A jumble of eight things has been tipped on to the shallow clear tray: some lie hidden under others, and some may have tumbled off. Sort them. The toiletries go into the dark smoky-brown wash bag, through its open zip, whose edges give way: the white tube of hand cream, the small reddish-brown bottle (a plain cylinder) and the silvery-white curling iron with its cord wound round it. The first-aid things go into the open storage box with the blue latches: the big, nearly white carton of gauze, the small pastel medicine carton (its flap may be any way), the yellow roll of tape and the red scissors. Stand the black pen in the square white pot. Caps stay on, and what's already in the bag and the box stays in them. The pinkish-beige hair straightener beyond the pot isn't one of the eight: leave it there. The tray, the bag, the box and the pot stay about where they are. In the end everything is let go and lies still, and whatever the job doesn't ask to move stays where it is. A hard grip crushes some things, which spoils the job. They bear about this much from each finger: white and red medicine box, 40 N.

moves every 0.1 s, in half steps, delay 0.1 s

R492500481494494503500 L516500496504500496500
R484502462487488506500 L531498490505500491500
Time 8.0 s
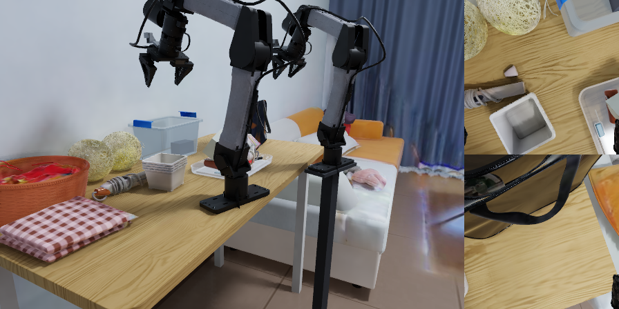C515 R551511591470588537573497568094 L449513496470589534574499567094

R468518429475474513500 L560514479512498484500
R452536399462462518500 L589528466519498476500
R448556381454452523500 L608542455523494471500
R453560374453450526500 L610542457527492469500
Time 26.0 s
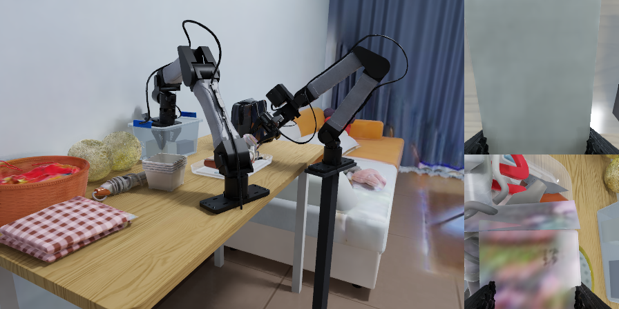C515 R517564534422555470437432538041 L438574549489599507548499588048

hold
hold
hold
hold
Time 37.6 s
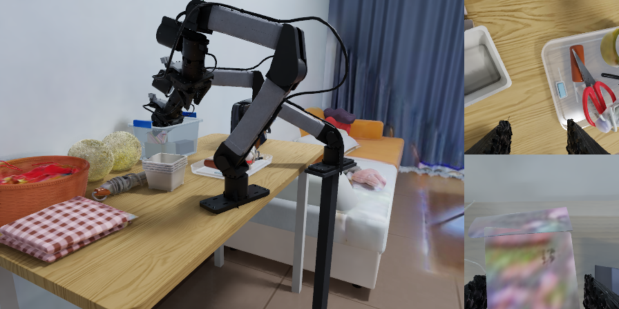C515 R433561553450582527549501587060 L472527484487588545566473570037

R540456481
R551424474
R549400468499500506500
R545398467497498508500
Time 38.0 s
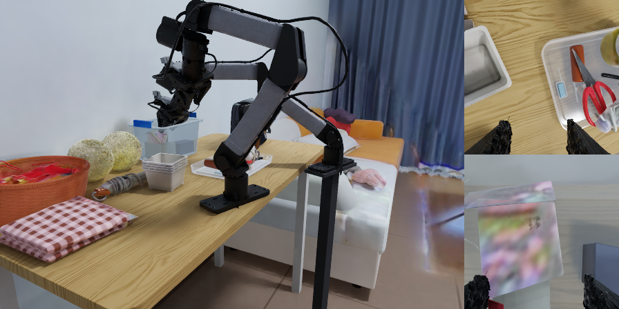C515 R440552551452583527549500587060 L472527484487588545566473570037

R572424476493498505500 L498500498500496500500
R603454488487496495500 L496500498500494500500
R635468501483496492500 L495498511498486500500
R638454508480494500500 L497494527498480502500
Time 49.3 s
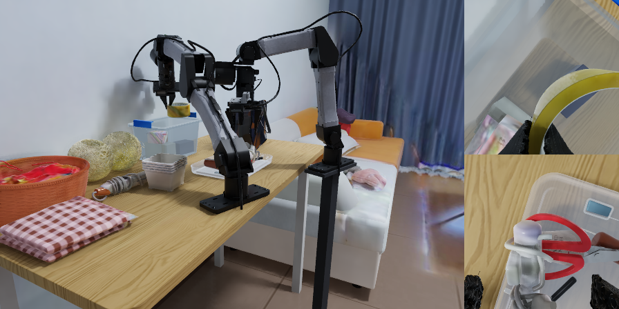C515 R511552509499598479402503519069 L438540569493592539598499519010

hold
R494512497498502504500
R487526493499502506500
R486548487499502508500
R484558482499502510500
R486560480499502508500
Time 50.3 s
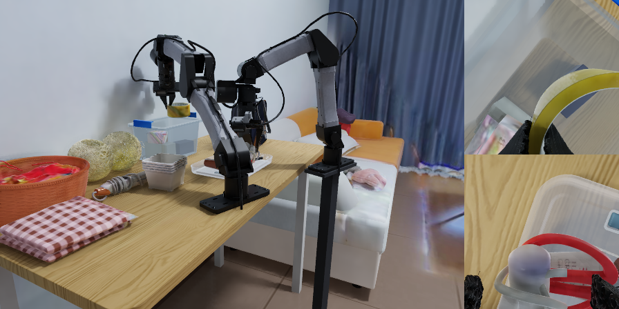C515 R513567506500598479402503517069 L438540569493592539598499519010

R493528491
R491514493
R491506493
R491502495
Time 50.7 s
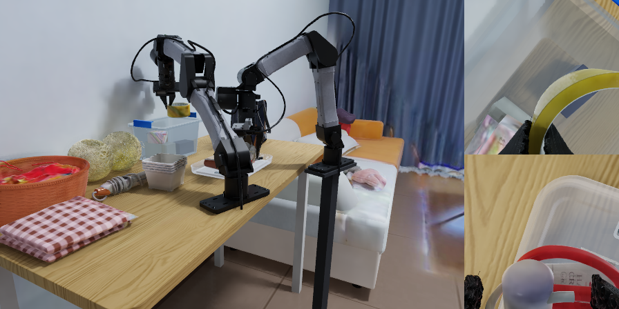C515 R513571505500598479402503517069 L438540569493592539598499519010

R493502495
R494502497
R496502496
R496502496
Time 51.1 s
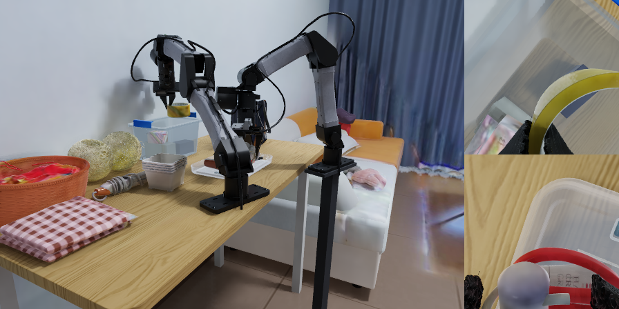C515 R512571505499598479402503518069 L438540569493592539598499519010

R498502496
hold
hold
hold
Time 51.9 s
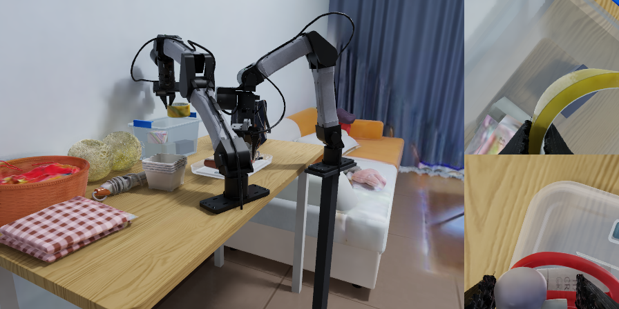C515 R512571504498598478402503519047 L438540569493592539598499519010

R500498500500500500460
R500498502500500500460
R500498500500500500460
hold
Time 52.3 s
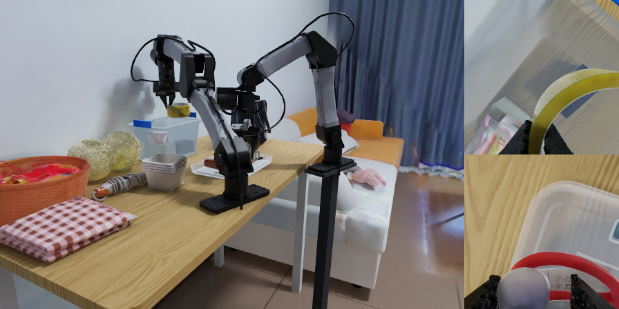C515 R512571504499598478402503519044 L438540569493592539598499519010

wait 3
R506484503502500496490
R513468505503500494490
R518448514505506489490
R517430522509512491490
R520412556517532488490 L494500505502498504490
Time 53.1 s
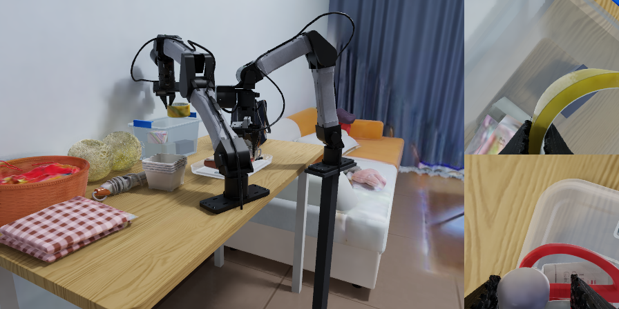C515 R513568504502598479402506520044 L438540569493592539598499519010

R524402590524550483490 L491496509505498506490
R524390624535572488490 L487510514503498508490
R523380646542586495490 L488512516506498513490
R527380646544592511490 L495538511499498510490
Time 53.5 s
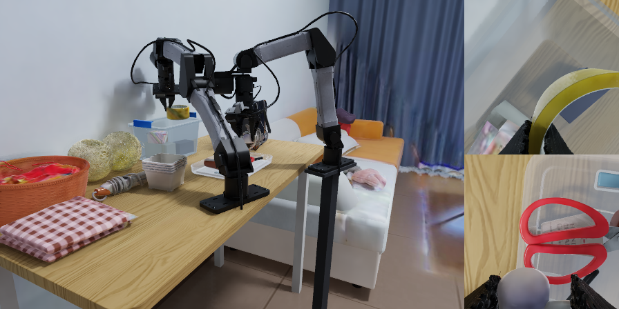C515 R513557514505599485410511543044 L437544570493592538598500519010

R528380640543594523490 L501546508499498506490
R531386633544594531490 L502532518505498507490
R529390630544596535490 L504524522507500507490
R527398628545596537490 L504520520509498507490
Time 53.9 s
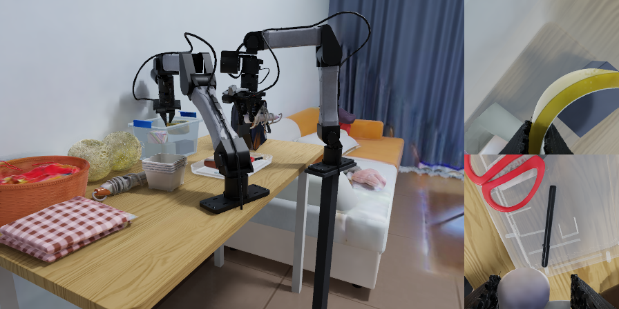C515 R515541533493600504442492581044 L437560570495595531598499519010

R526400626547598537490 L506518517509498507490
R526400626547598539490 L507514511507498507490
R526398626549598541490 L507504507507498507490
R529396628549598543490 L507494507507498505490
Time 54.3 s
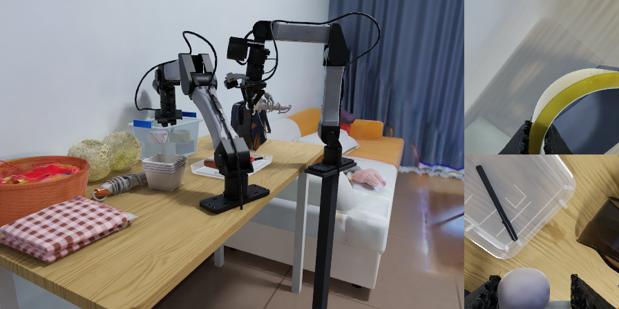C515 R516532547487596525484473595044 L438567571494595532598500519010

R531394627551598544490 L508502503504498504490
R533392627552596548490 L508502499
R533392627554596548490 L508502497
R535392629554594550490 L508500497
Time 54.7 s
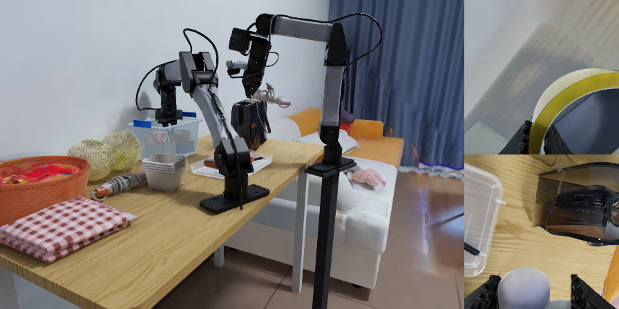C515 R518524560487589544525460588044 L438567572493594533598500519010

R535392629556594550490 L508502497
R533400631556592548490 L508502497
R531402633558592548490 L508500497
R532400639560588550490 L508502497
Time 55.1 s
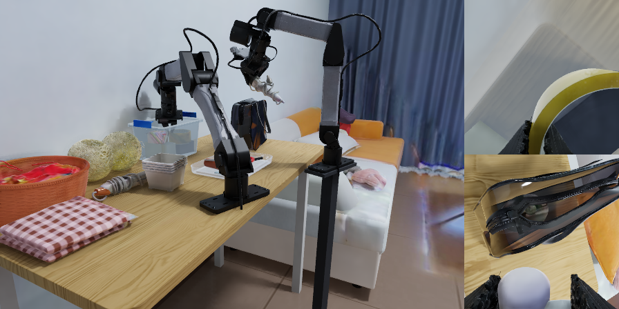C515 R520513575493577563567457560044 L438567572493594534598500519010

R536392643562586551490 L508502497
R537388651565584555490 L508502499
R534382657567582559490 L508500499
R535386669565576557490 L508502499
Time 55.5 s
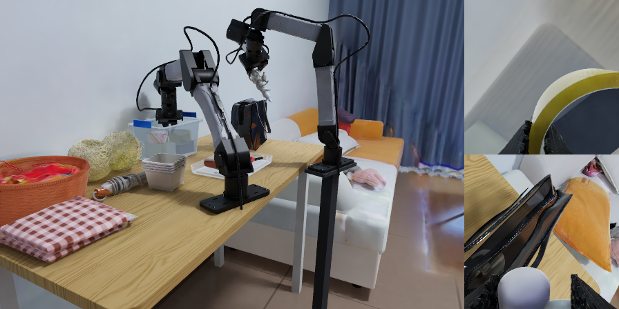C515 R523506594507565576591465521044 L438567572492594534598501520010

R538388677560572553490 L506502499
R542408670554562546490 L504502498
R544426656547554537490 L504502498
R542456622533544524490 L504502498
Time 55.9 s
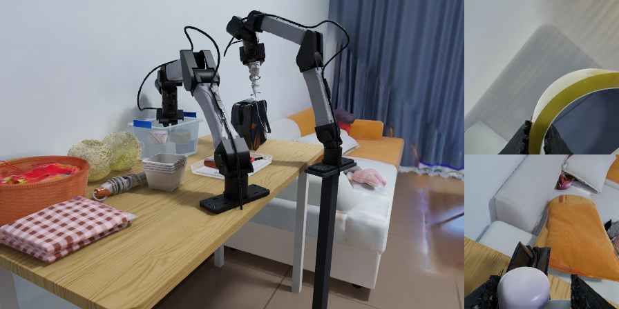C515 R526499620520554582598486486044 L438567572492594534598501520010

R536468601526536517490 L504502498
R532474567523528511490 L504502498
R533478543521522508490 L504502498
R533466522521518506490 L504502498
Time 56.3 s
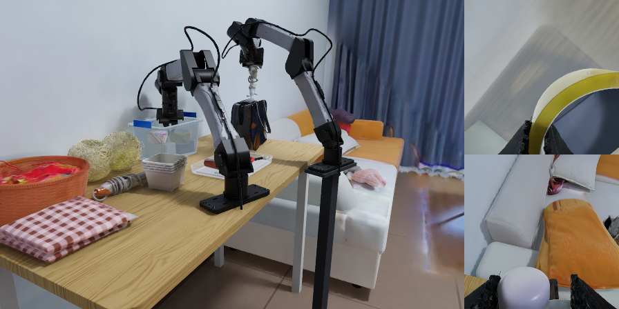C515 R527501634527553581596493472044 L438567572492594534598501520010

R528460517521514506490 L504502496
R528454515523514507490 L502502496
R528454515523514505490 L502502496
R528452515523514505490 L502502496
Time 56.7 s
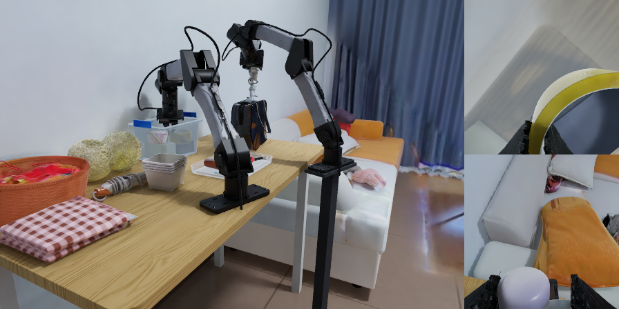C515 R527503635528553580596492471044 L438567572492594534598501520010

R530446515523514507490 L502502496
R529448511523512505490 L502502496
R525452507519510504490
R520458500514508502490
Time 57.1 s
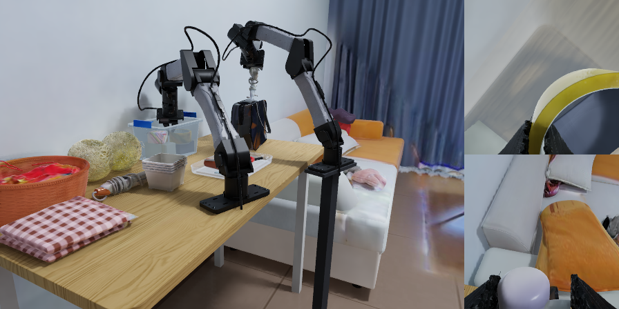C515 R529502637530550581595495468044 L438567572492594534598501520010

R514464496510504501490
R509472495508502503490
R506480495
R504488496
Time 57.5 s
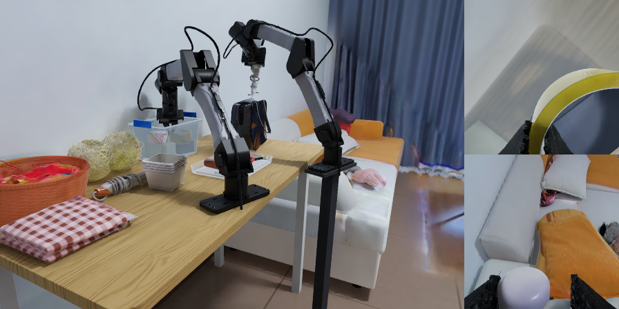C515 R531498638532546583594498465044 L438567572492594534598501520010

hold
R494516503496498496490
R492522503493498495490
R492522503493498495490
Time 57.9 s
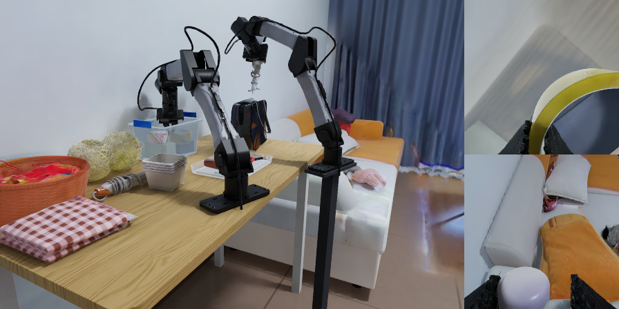C515 R532494637531544584594501465044 L438567572492594534598501520010

R492520503493498495490
R492520503493498495490
R492520503494498497490
R492520503494498497490
R483532508494498497490 L500500500498500500514
R475544511494498499490 L500500500498500500509
R475564511496498500490 L502502498498500500507
R477578511500498504490
R485578508505498507490 L501484492498500500500
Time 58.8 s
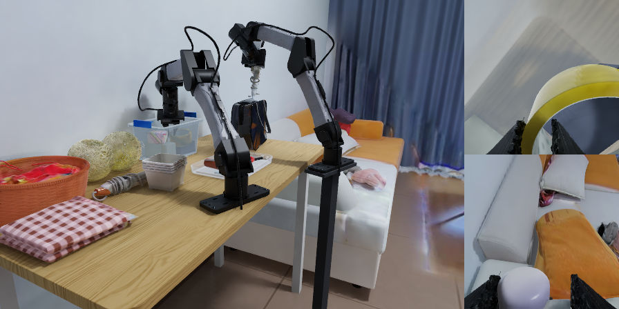C515 R530504638534547581593493465044 L439567571493594532598501520019

R492544499512498517490 L504468483496500498500
R494510497519498526490 L509430471
R496498496521498526490 L510392463
R494510497519498524490 L506366463
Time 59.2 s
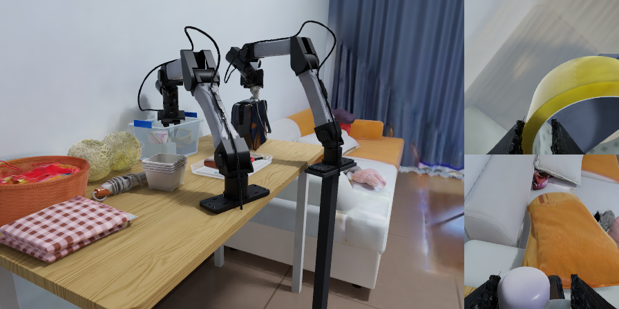C515 R530523639536549579593487465044 L441567568495596528598499520019

R492526499516498520490 L500348468509504507500
R490552499510498515490 L516368460507522511500
R488574499503498510490 L536402448499538512500
R484586498497496506490 L566438426487562512500
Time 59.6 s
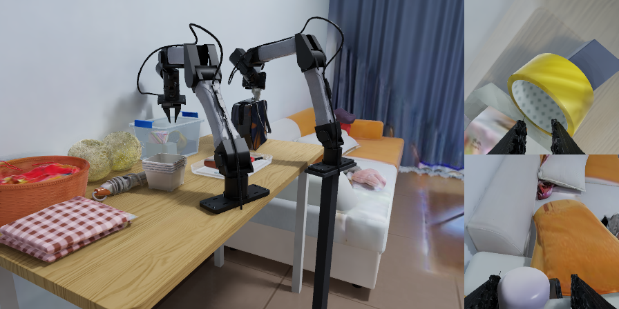C515 R533524638535542584593497463044 L444549562494596529599502513019

R479596496489494505490 L585460418479580512500
R477602495484492504490 L595474417475594511500
R477608493478490502490 L593476419477600509500
R475608491476488503490 L584478424481600506500
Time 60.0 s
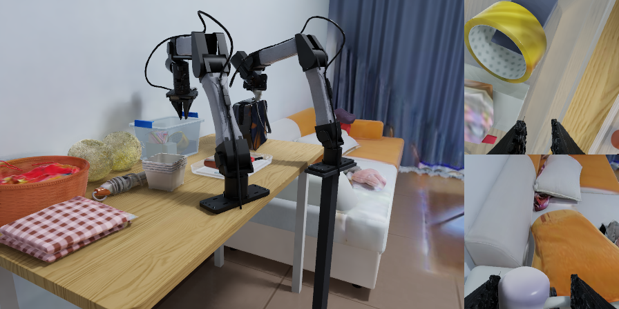C515 R534524639538537585592499460044 L457546552501598519597504477019

R475608489472488503490 L578482423480600504500
R473606489472486503490 L578488427484602500500
R472606487470486503490 L578490429486604498500
R472606487470486503490 L578494427489604493500
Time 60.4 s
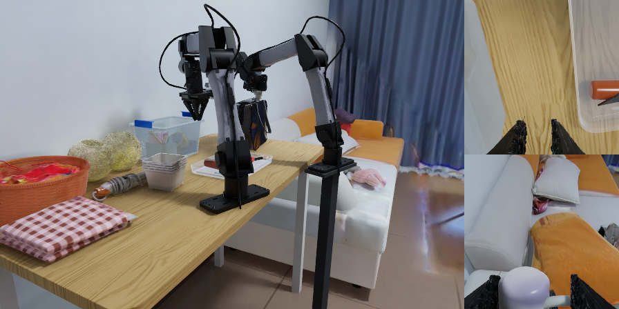C515 R534524639539535585591499459044 L471546542508600506574498433019

R472606487470486503490 L580496426493604491500
R472606487470486503490 L584500424494602485500
R472606487470486503490 L590504425496600480500
R472606487470486503490 L588510427495590476500
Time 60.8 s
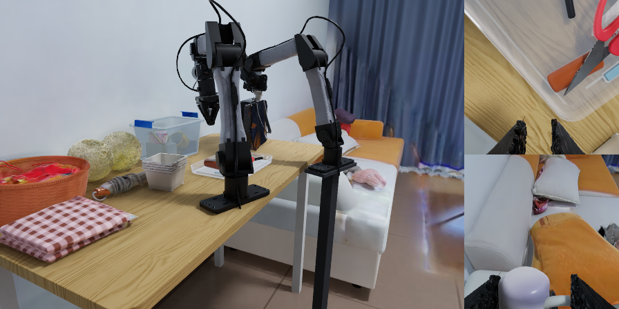C515 R534524639539535585591499459044 L484549532512599494532490406019

R472606487470486503490 L585518430493582475500
R472606487470486503490 L572522439493566477500
R472606487470486503490 L561526449491554477500
R472606487470486503490 L544520463494536483500
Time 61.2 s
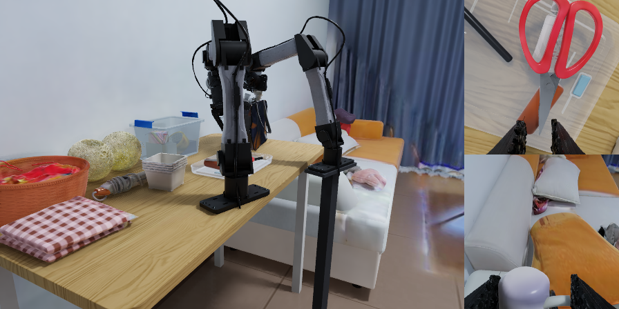C515 R534524639539535585591499459044 L497554521518597481492483402019

R472606487470486503490 L529514475498522486500
R472606487470486503490 L517502490503512492500
R472606487470486503490 L510494499505506493500
R472606487470486503490 L507490505507504495500
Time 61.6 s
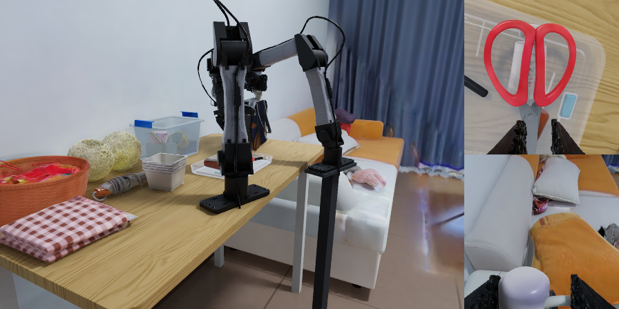C515 R534524639539535585591499459044 L501558516520594474479478405019

R472606487470486503490 L505490506507502495500
R472606487470486503490 L505490506508500497500
R472606487470486503490 L504488504506500497500
R472606487470486503490 L504490504
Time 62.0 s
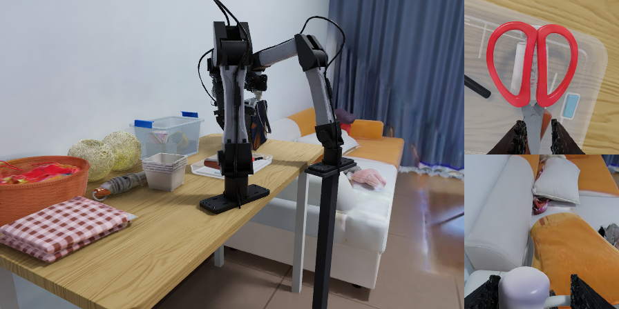C515 R534524639539535585591499459044 L501558517520595475478480405019

R472606487470486503490 L502494502
R472606487470486503490 L502496502
R472606487470486503490
R472606487470486503490
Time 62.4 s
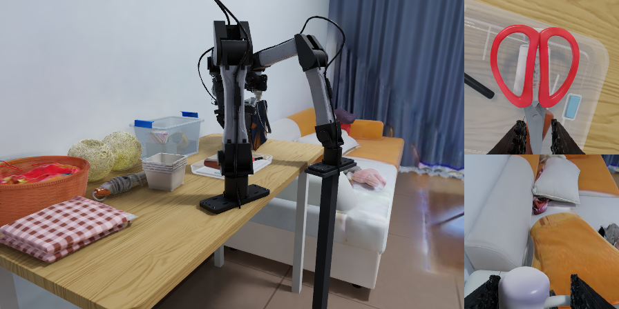C515 R534524639539535585591499459044 L502557517521595476478481404019

R472608487470486503490
R472606487470486503490
R500500500500500500490 L500500500
hold
R496504500
R496506498
R494506499
R497500490486496500490 L501514508514502496514
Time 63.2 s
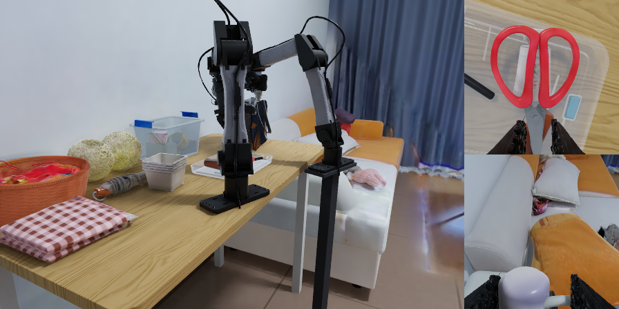C515 R534524639539535585591499459044 L502557517521595476478481404019

R500494482473492497490 L502528518529502493514
R499470474462490500490 L509554509535502490508
R499448470457488507490 L512574503533500490500
R493438460452490522490 L510576501521498494500
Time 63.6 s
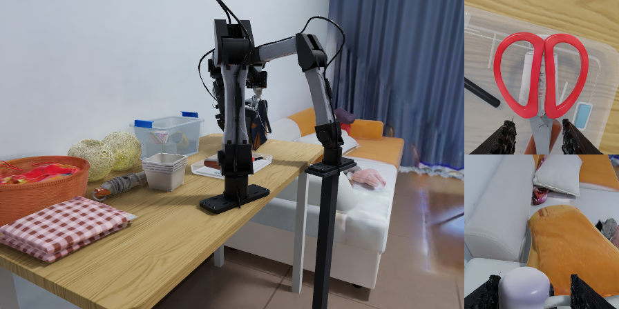C515 R533519637535545582593494463044 L505562514525596486475493404032

R494444448445490530490 L509570507514496496500
R485470439444486541490 L506558513510496499500
R478498432443482547490 L507552509506496499500
R466526427439474549490 L505544506
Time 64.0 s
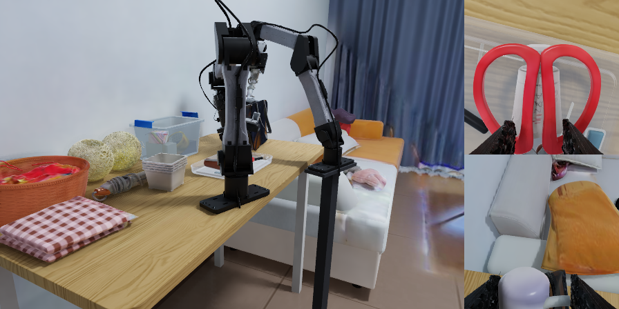C515 R530506634521562576595506469044 L506570513526596490475497403032

R452532433441466551490 L504540502
R446540436441462551490 L504530500498496498500
R442542436445458551490 L502524500
R453532439451462544490 L502518500
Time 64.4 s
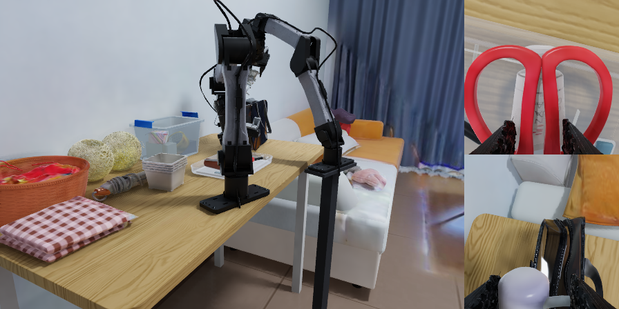C515 R525511626497581558595519477044 L506573513526596491474498403032

R461518440456466537490 L502518500
R471488455474474533490 L502518498
R478480466483482526490 L502518498
R483474476490488521490 L502518496496496498500
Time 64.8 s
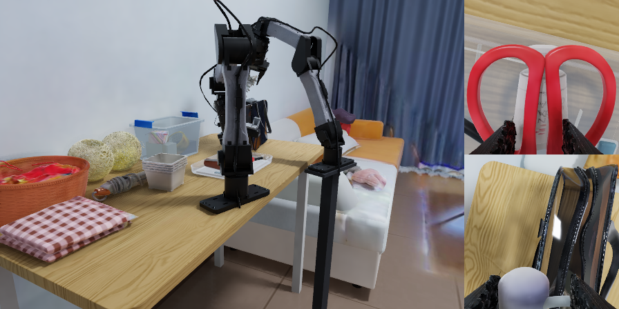C515 R522518621482590539595526483044 L506574514526596492474499403032

R488474479494490517490 L502516496494496499500
R488472481496492515490 L500510498
R490476483497492512490 L500508500
R490478485497494512490 L500508500
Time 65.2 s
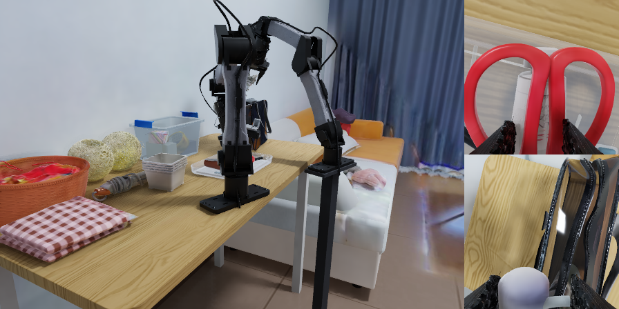C515 R521517620479590537595529484044 L507575513527596491476498403032

R491486489497494510490 L500506500
R495486491499496508490 L500506500
R497486494501498506490 L500506500
R500486496 L500506500
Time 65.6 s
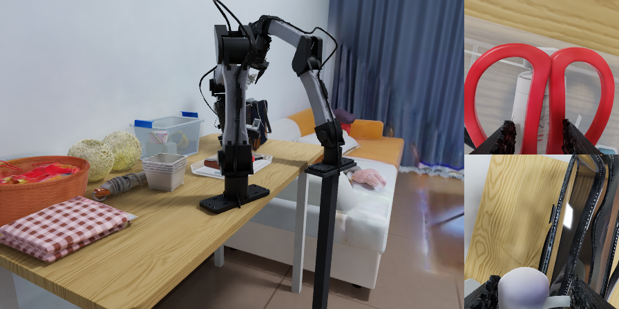C515 R520516619475590534594532486044 L507575513527596491476497403032

R502486496 L500506500
R502490498 L500506500
R504492498 L500506500
R504492498 L500506500
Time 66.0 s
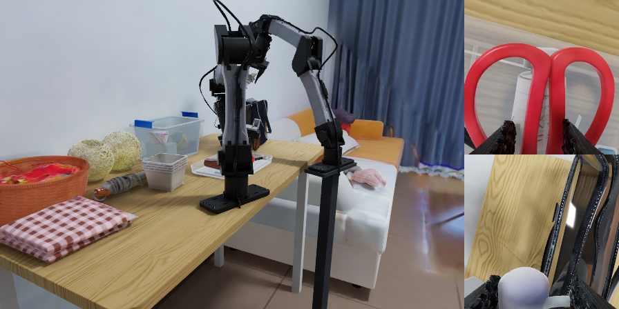C515 R519516619473590534594533486044 L507575513527596491476497403032

R504492498 L500506500
R502494500 L500506500
L500506500
L500506500
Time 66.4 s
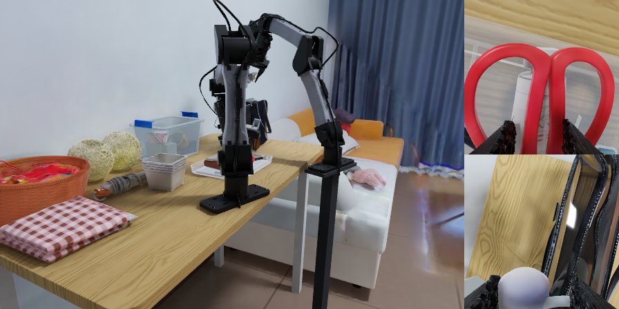C515 R520514618473590535593533487044 L507575513527596491476497403032

L500506500
L500506500500502500467
L500506500500502500467
L496508500500502502485
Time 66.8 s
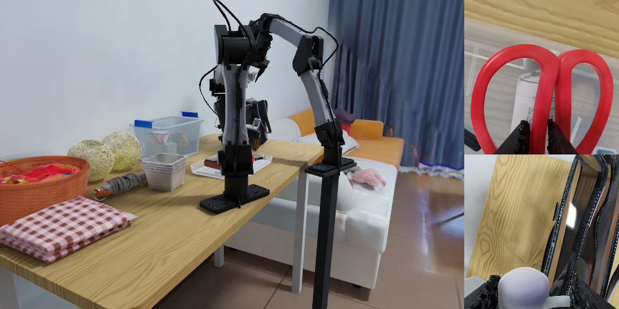C515 R520514618473590535593533487044 L507575513528596491477497403011

L496502500500502504493
R500504500 L494502501500502504493
R498504500 L494502501500502504493
R498504500 L494502503
R500504500 L494502501
R498504500 L494502501
R498504500 L496502502
R500504500 L496502502
R500504500 L496500500
R498504500 L494500503
R500504500 L496500502
R500504500
R500504500
R500504500 L496500502
R500504500
R500504500
